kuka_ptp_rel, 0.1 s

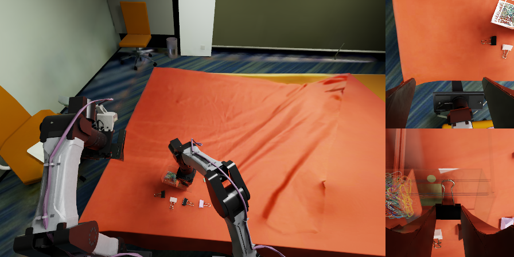R joints 36 121 94 -58 8 52, 321 11 31, 15 -6 -99, -29 -96 2, 30. L joints 12 85 110 -88 6 10, 270 276 299, 46 -1 -89, 0 -100 1, 87. Camera -80 -40 823, 70 4 -72, 6 -100 1

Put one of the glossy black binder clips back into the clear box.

R: PTP_REL {A1 0.02, A2 0.12, A3 -0.12, A4 0.14, A5 -0.01, A6 0.03}
R: GRIP(0.0)
